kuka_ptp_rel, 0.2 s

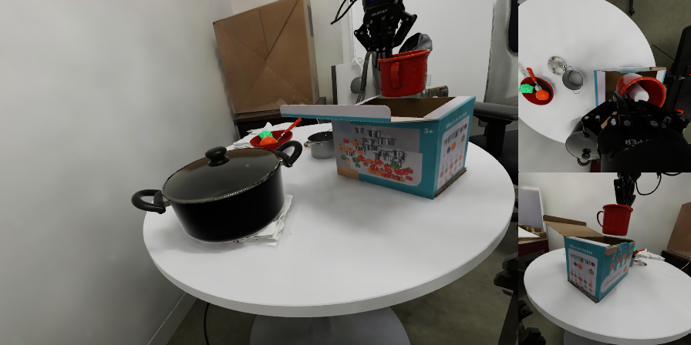R joints -21 5 8 -131 -1 135 -99, 507 -117 249, -1 -1 -100, -100 4 1, 6. Camera 193 471 313, 77 -49 -40, -60 -77 -21

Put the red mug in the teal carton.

PTP_REL {A1 0.20, A2 -0.62, A3 0.23, A4 -0.95, A5 0.46, A6 0.57, A7 -0.19}
GRIP(0.0)
